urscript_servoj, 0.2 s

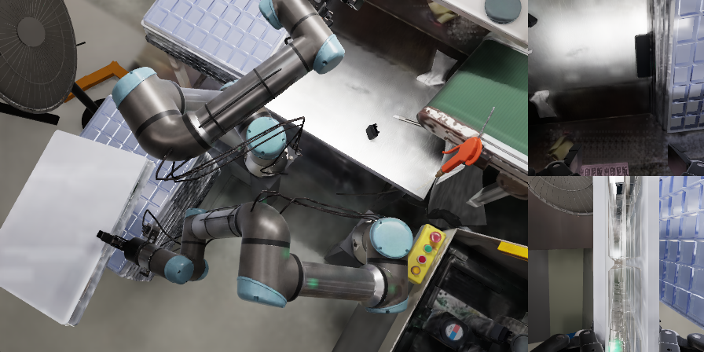R joints 215 -34 89 -212 -106 -83, -535 434 85, -28 88 -39, 11 -37 -92, 50. L joints 73 -126 111 -104 -81 -16, 382 292 437, 49 1 -87, -1 100 1, 88. Camera -326 -33 1478, 18 15 -97, 64 -77 0
servoj([3.7497, -0.6003, 1.5612, -3.6935, -1.8476, -1.4412]) # right
rq_move(110) # right
servoj([1.2666, -2.1905, 1.9395, -1.8132, -1.4142, -0.2758]) # left
rq_move(0) # left

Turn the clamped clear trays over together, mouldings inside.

servoj([3.6775, -0.3503, 1.5273, -4.0834, -1.8580, -1.5091]) # right
rq_move(228) # right
